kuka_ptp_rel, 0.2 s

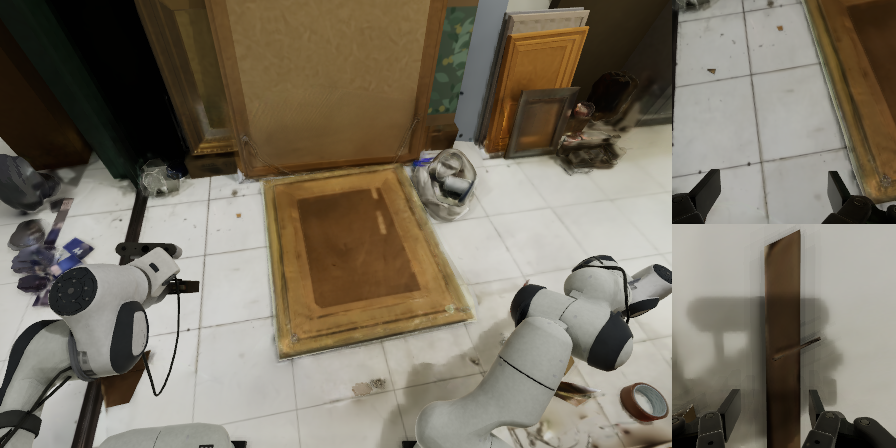R joints -35 56 -30 -78 30 124 -71, 400 -909 32, -1 2 -100, -1 -100 -2, 60. L joints 5 -65 6 -161 3 125 8, 349 370 412, 48 2 -87, 0 -100 -2, 88. Camera -44 -19 1165, 62 -1 -79, 0 -100 1

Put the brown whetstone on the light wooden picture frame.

R: PTP_REL {A1 -0.23, A2 0.57, A3 0.29, A4 0.29, A5 0.00, A6 0.28, A7 -0.08}
R: GRIP(54.3)
